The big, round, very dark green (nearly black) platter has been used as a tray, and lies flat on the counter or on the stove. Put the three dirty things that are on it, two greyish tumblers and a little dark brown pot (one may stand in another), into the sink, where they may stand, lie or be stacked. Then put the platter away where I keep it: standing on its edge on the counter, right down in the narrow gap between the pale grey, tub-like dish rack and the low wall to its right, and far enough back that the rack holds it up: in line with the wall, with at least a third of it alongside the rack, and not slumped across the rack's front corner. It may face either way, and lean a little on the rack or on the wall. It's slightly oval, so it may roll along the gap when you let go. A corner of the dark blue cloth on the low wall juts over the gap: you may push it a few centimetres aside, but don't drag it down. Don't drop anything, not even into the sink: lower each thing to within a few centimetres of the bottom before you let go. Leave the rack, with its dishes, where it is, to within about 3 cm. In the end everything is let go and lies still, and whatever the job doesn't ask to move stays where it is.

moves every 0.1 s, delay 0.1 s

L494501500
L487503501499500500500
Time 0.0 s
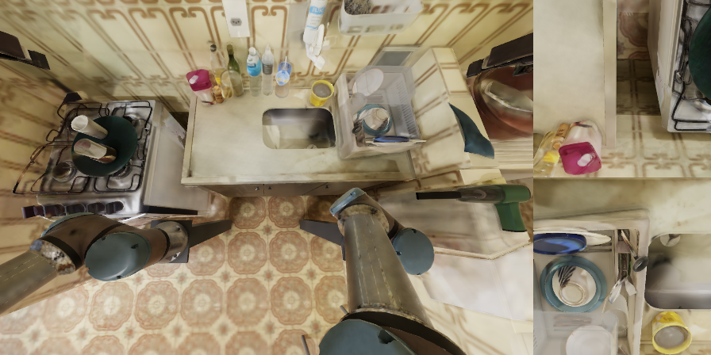C576 R607562319500588547400501499088 L384560318500587549400501498087

L469507502497500500500
L452511504495500500500
L431515505494500500500
L415517506492500500500
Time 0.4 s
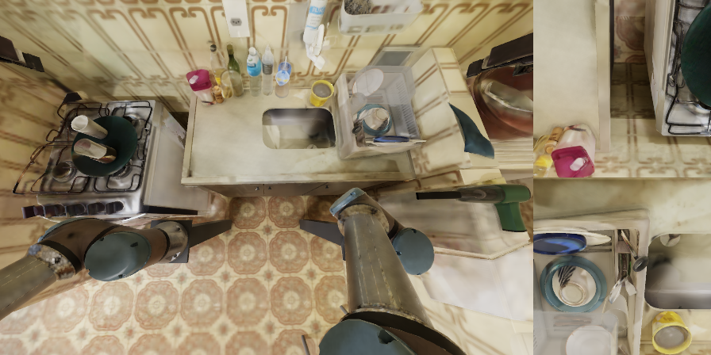C576 R607562319500588547400501499088 L376562319500589546400501498087

L403520507492500500500
L396521507491500500500
L392522507491500500500
L390523506491500500500
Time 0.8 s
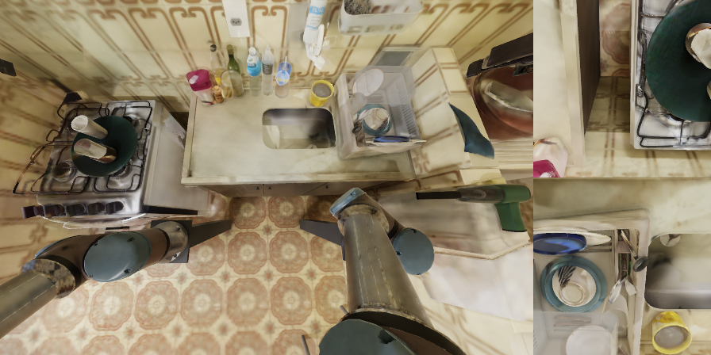C576 R607562319500588547400501499088 L353567321500592540400501497087

L391523506491500500500
L392523505491500500500
L402521505491500500500
L412519504492500500500
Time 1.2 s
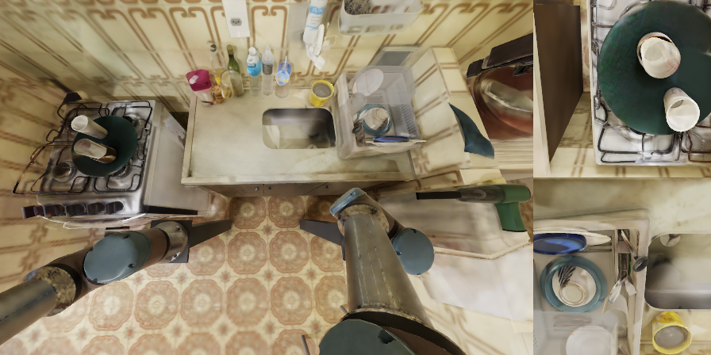C576 R607562319500588547400501499088 L331571323499594533400500497087

L429515503494500500500
L444512502495500500500
L459509502496500500500
L471507501
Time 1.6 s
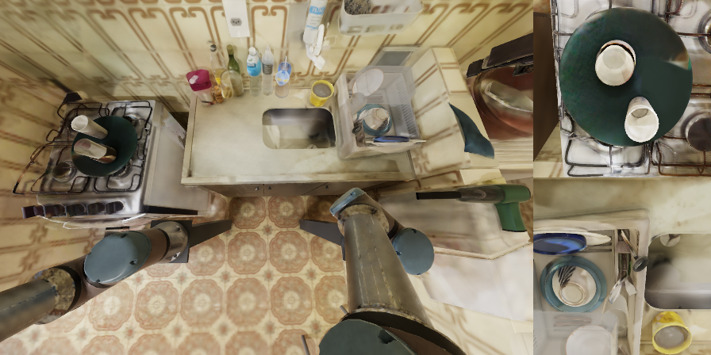C576 R607562319500588547400501499088 L312575323499596528400500497087

L480504501
L486503501
L491502501
L494501500
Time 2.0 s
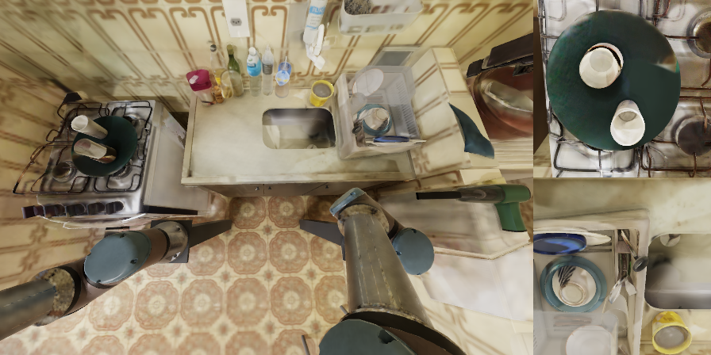C576 R607562319500588547400501499088 L307577324499597526400500497087

L497500500
L498500500
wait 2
L501506500
L503513499
L508533498
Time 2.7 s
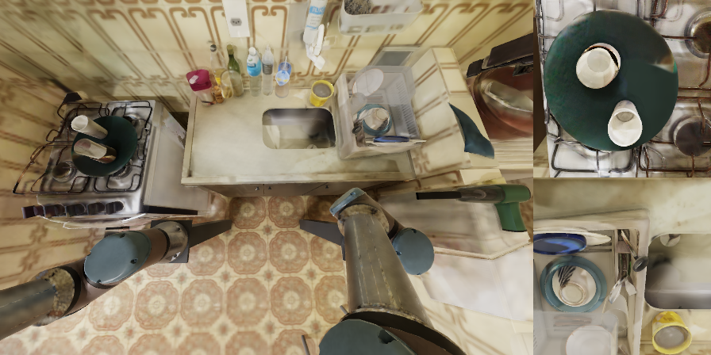C576 R607562319500588547400501499088 L306577324499597526400500497087

L513551497
L518572496
L522588494
L525598493
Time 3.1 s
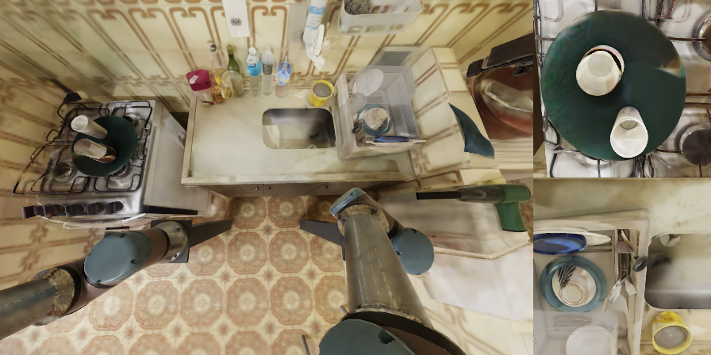C576 R607562319500588547400501499088 L308588323499597526400500497087

L527604492
L526597492
L524590493
L520574494
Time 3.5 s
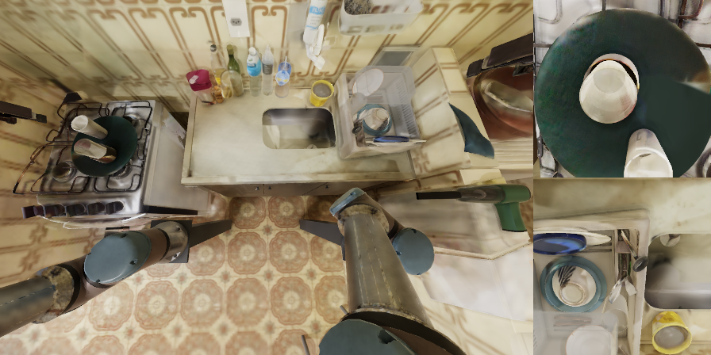C576 R607562319500588547400501499088 L314615322499597526400500497087

L516560495
L512544496
L509532497
L507521498
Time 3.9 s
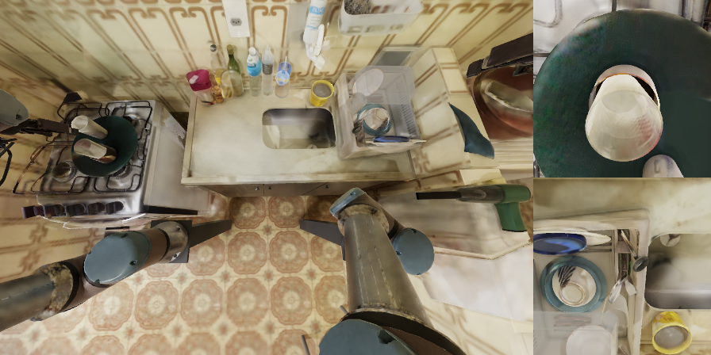C576 R607562319500588547400501499088 L318627321499597526400500497087

L505514499
L503509499
L502505500
L502503500
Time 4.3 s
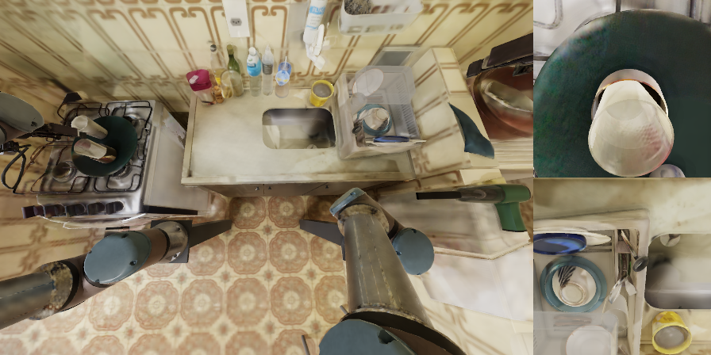C576 R607562319500588547400501499088 L319631320499597526400500497087

L501502500
L501502500
hold
hold
hold
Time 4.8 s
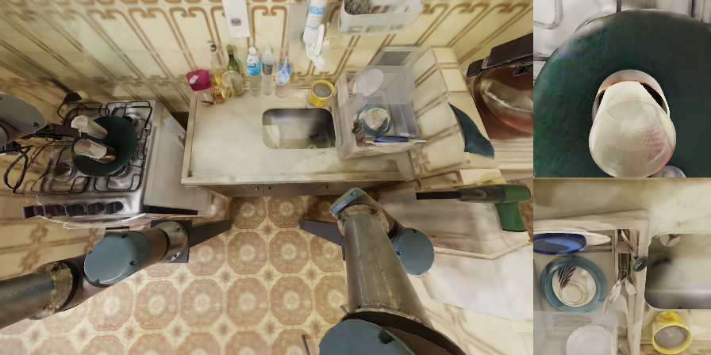C576 R607562319500588547400501499088 L319632320499597526400500497087

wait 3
L500503496
L501507491
L501517488
L500527486
L500531489
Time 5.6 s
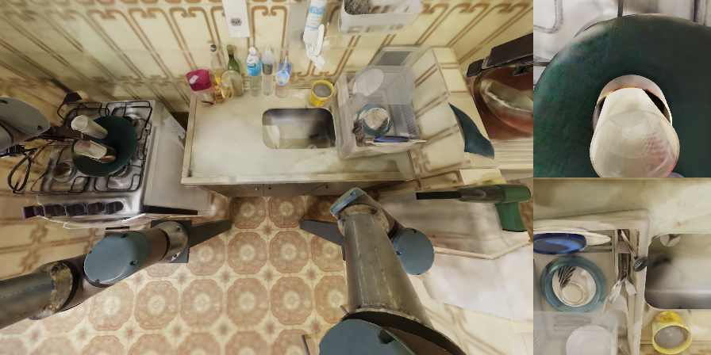C576 R607562319500588547400501499088 L319635318499597526400500497087

L500533492
L500528496
L500523498
L500517499
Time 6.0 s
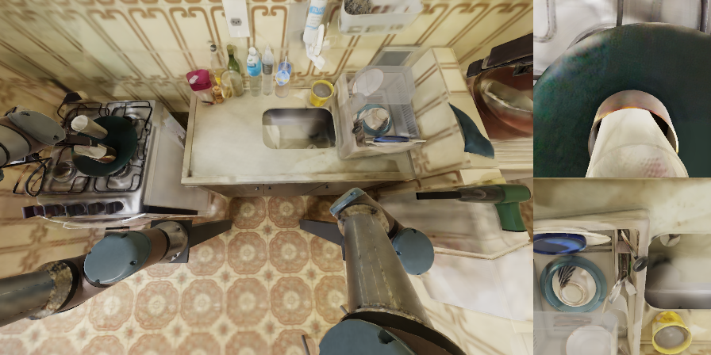C576 R607562319500588547400501499088 L319642317499597526400500497087

L500512499
L500508499500500500460
L500505499500500500460
L500503500500500500460
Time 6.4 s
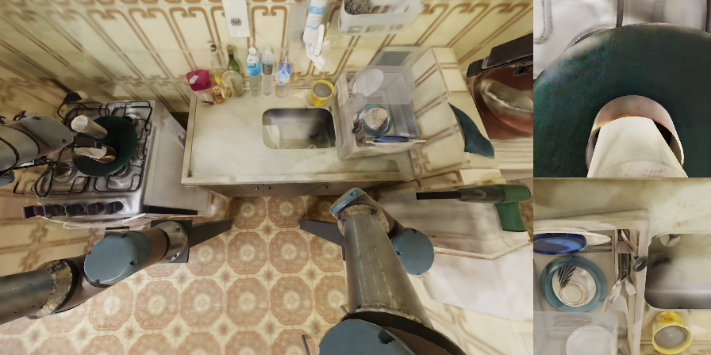C576 R607562319500588547400501499088 L319645316499597526400500497087

L499501500
L499501500500500500460
L500500500500500500460
L500500500500500500460
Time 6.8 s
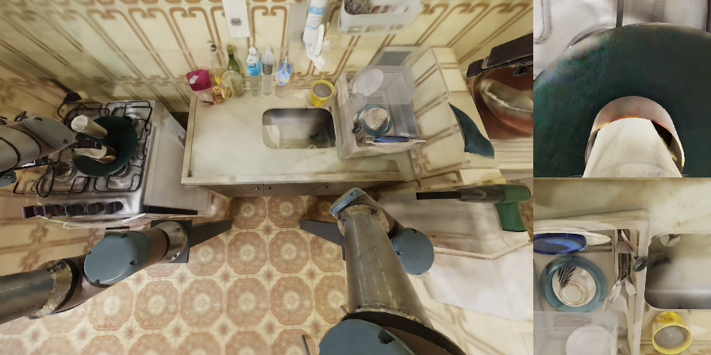C576 R607562319500588547400501499088 L319645317499597526400500497065

L500500499500500500460
L500493499
L500486499
L500467499
L499449501
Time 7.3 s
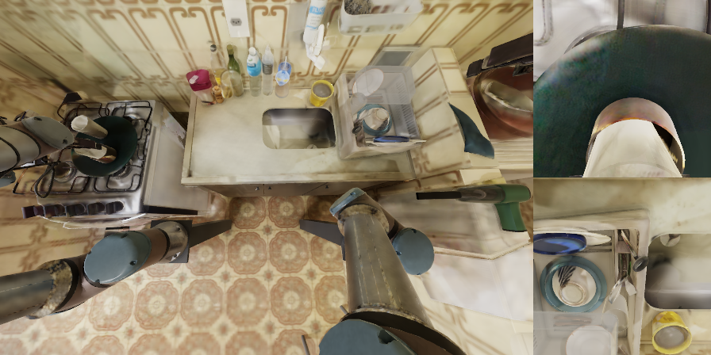C576 R607562319500588547400501499088 L320644316499597525400500497065

L507444502
L515444504
L537458507
L557471510
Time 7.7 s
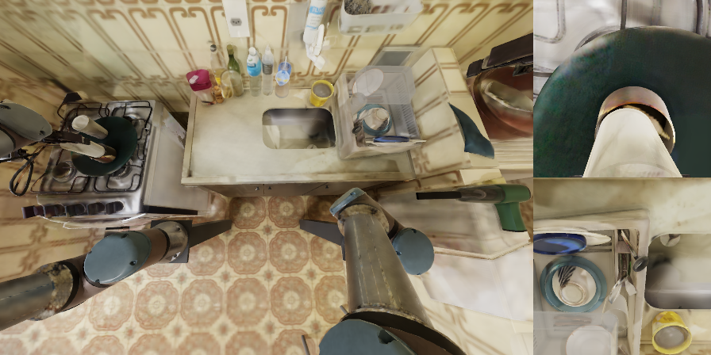C576 R607562319500588547400501499088 L321633316499597525400500497065

L578486510
L594498508
L604508504
L609514500
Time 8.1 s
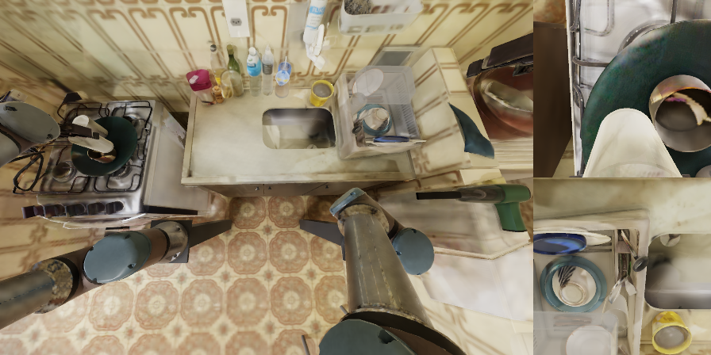C576 R607562319500588547400501499088 L338628319499597526400500497065

L611517500
L612518500
L612518504
L613518508
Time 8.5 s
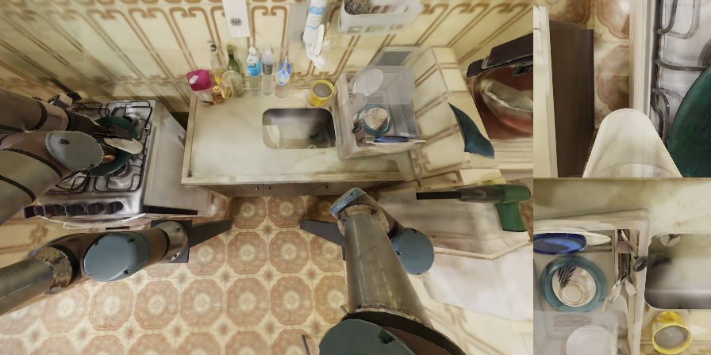C576 R607562319500588547400501499088 L368633319499597525400500497065

L613517514
L613516518
L612515522
L612514524
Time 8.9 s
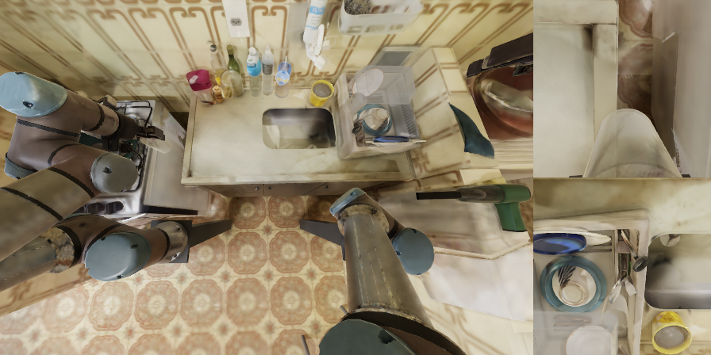C576 R607562319500588547400501499088 L395637323499597525400500497065

L612514526
L613513528
L613513528
L614513529
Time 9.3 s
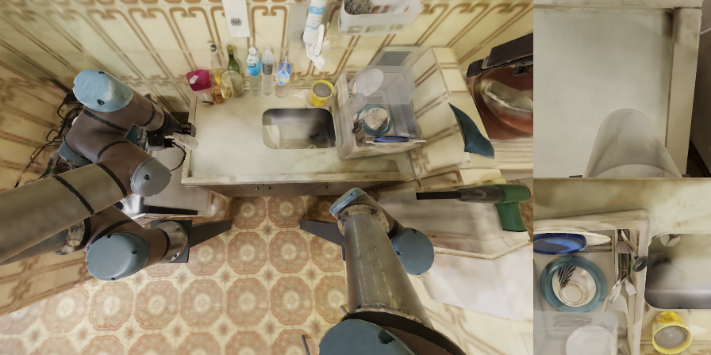C576 R607562319500588547400501499088 L418640329499597525400500497065

L614513529
L614513529
L614513529
L614514529
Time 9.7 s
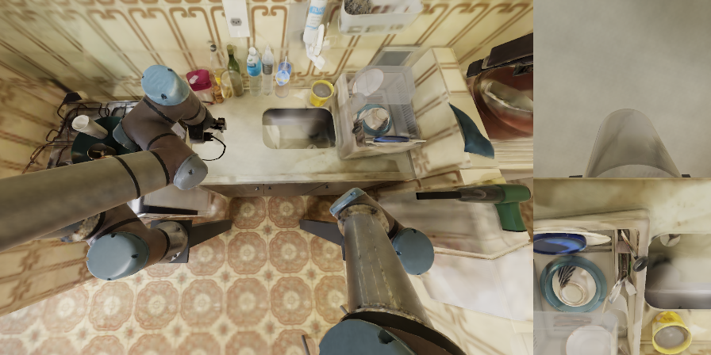C576 R607562319500588547400501499088 L445644336499597526400499497065

L613514529
L613514528
L613514528
L613514528
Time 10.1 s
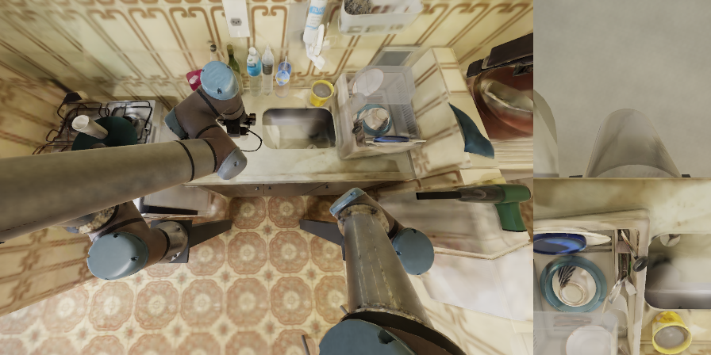C576 R607562319500588547400501499088 L472647343499597526400500497065

L613514527
L614513526
L614512524
L615511522
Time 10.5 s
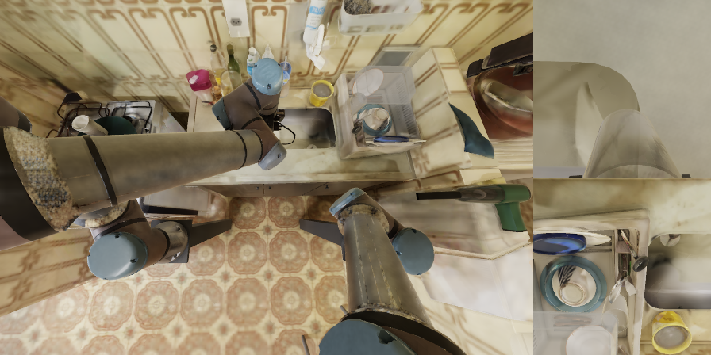C576 R607562319500588547400501499088 L500650349499597526400500497065

L615510519
L615509516
L616508513
L616507511
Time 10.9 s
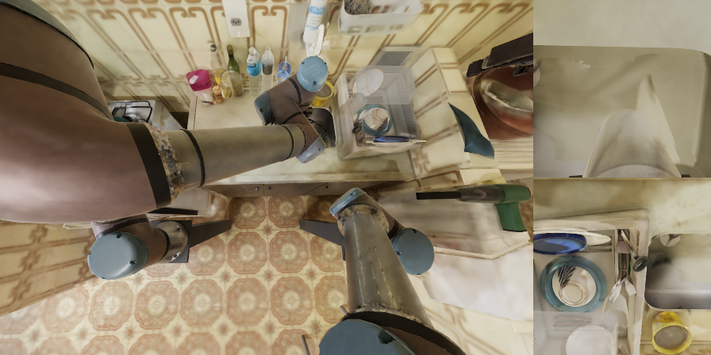C576 R607562319500588547400501499088 L527653354499597526400499497065

L611512509
L605517508
L586536506
L569554504
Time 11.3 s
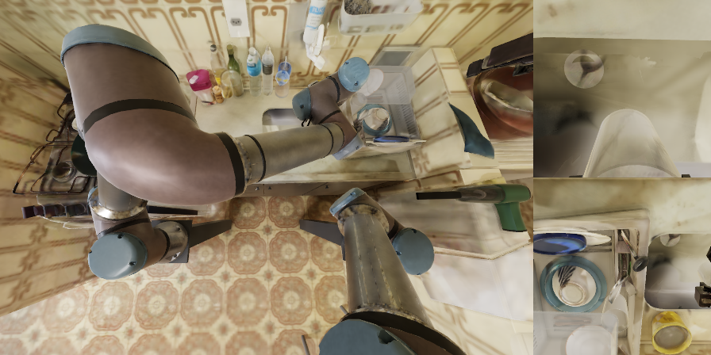C576 R607562319500588547400501499088 L554656357499597526400499497065

L545575502
L528590501
L515591501
L508588500
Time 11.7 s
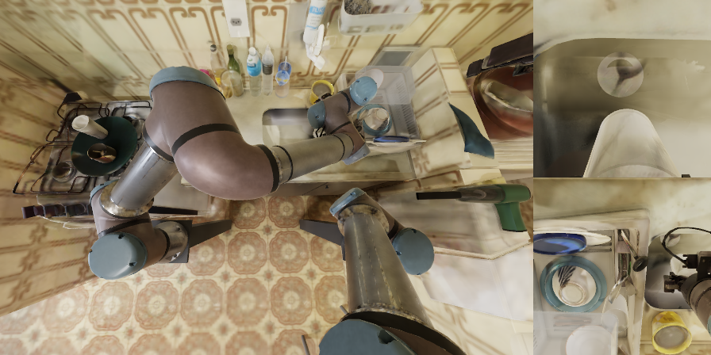C576 R607562319500588547400501499088 L567673358499597526400499497065

L504575500
L502563500
L502547500
L502535500
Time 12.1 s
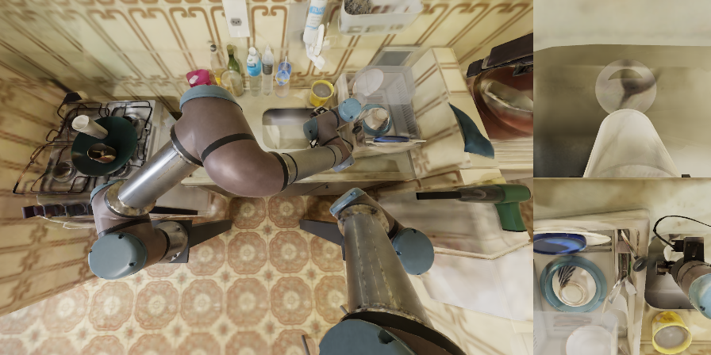C576 R607562319500588547400501499088 L568692358499597526400499497065

L502524500
L502516500
L502509500500500499517
L502504500500500499517
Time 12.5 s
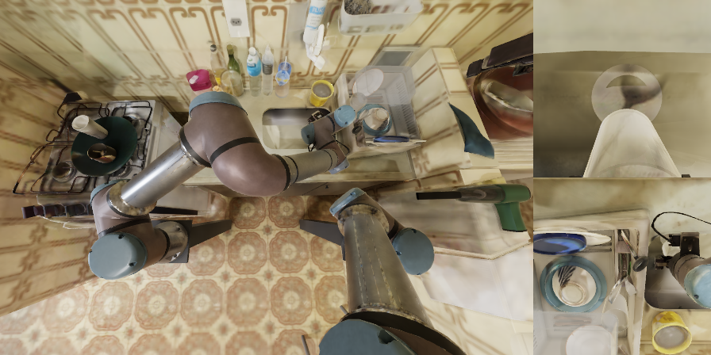C576 R607562319500588547400501499088 L568699358499597526400499497065

L502501500500500499517
L501500500500500500517
L500500500500500500517
hold
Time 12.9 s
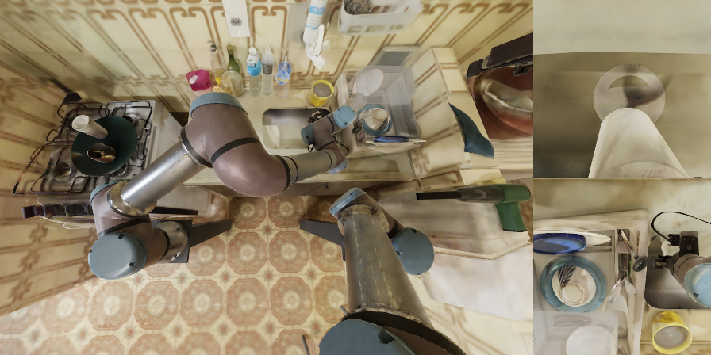C576 R607562319500588547400501499088 L568700358499597526400500497082

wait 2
L500493500
L500486500
L500465500
L501443500
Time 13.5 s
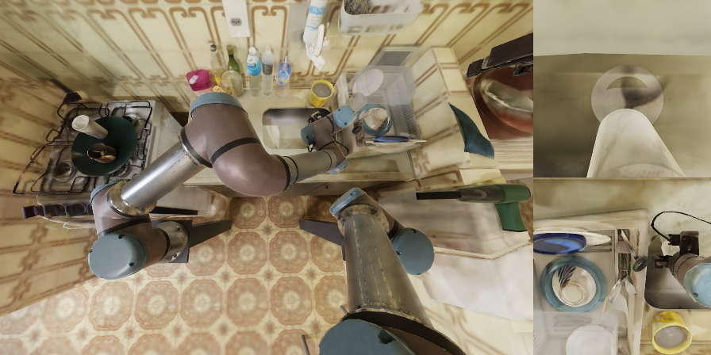C576 R607562319500588547400501499088 L568699358499597526400499497082

L498422500
L494407500
L477409499
L461415498
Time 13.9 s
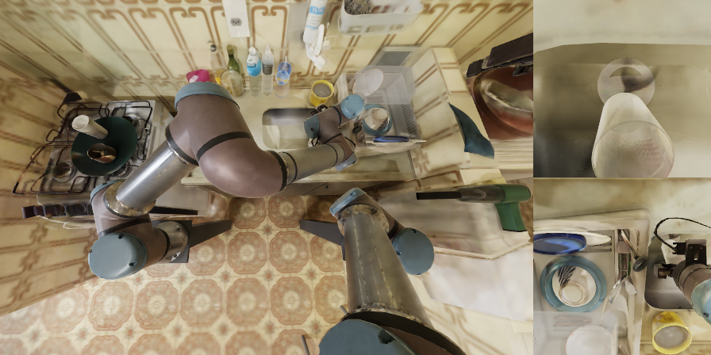C576 R607562319500588547400501499088 L567680358499597526400500498082

L436433498
L417449497
L402462496
L393471496
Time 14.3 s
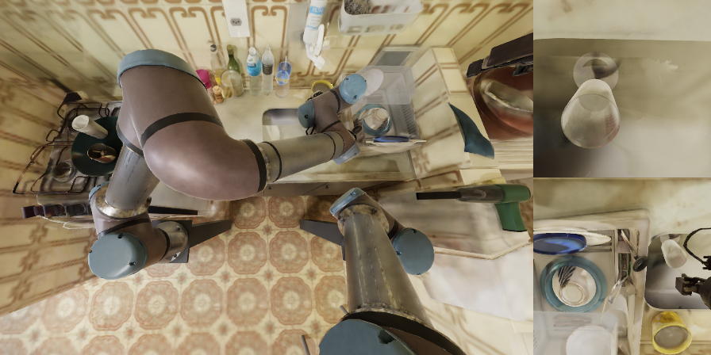C576 R607562319500588547400501499088 L552665357499597526400499497082

L388476495
L386479495
L385480495
L385480495
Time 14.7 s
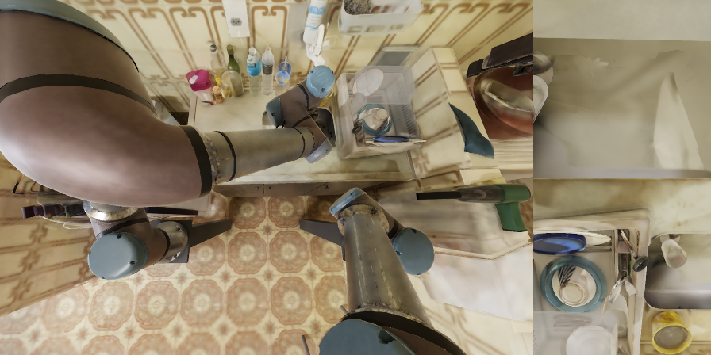C576 R607562319500588547400501499088 L525660356499597526400499497082

L385480495
L385480495
L385481494
L385481494
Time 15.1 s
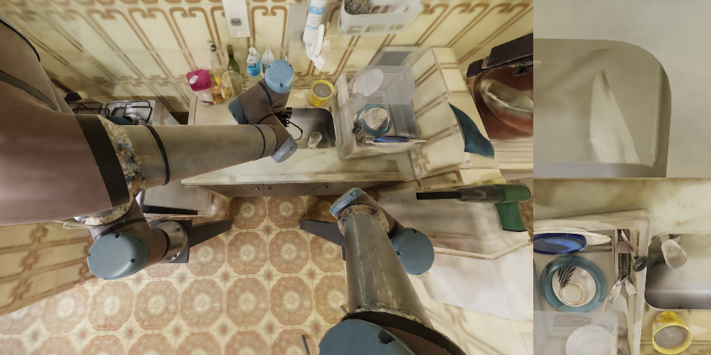C576 R607562319500588547400501499088 L500656355499597526400500497082

L385481494
L385481494
L385481494
L385481494
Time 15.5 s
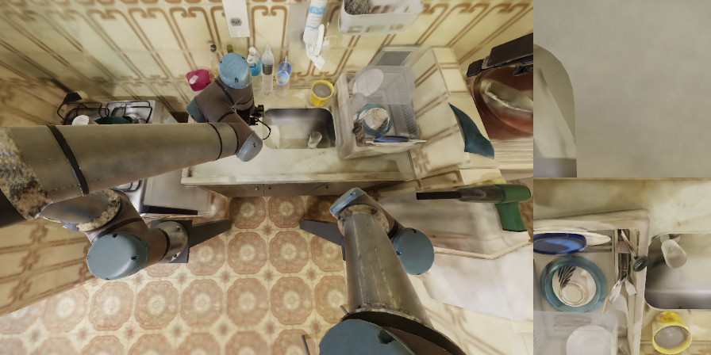C576 R607562319500588547400501499088 L469651354499597525400500497082

L385482494
L385482494
L385482494
L385482494
